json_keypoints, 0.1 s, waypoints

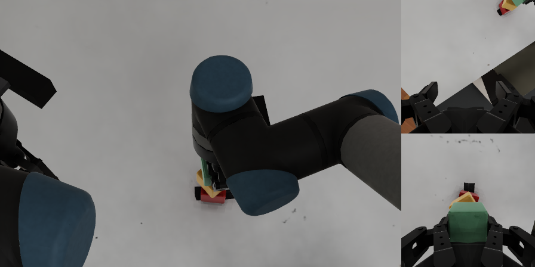R 377 -13 146, 0 0 -100, -100 -1 0, 45. L 325 255 365, 1 -1 -100, -65 -76 0, 85. Camera 70 55 962, 42 -6 -91, -14 -99 0
{"right": {"points": [377.0, -13.0, 266.0, 409.7, -12.8, 146.0, 344.4, -13.5, 146.0]}, "left": {"points": [323.9, 255.4, 485.1, 290.5, 214.9, 365.1, 358.6, 294.7, 365.1]}}

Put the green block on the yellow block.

{"right": {"points": [378.6, -12.9, 260.7, 391.3, -12.6, 140.7, 365.7, -13.1, 140.7]}}
